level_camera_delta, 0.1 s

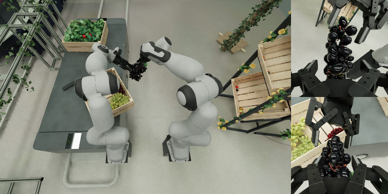R -61 876 758, -64 77 7, 10 0 99, 55. L -121 918 751, 83 51 -22, 5 -46 -89, 85. Camera 1204, 0 89 46, 100 0 0

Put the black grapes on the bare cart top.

R500500500500500500461 L503502500500500499500
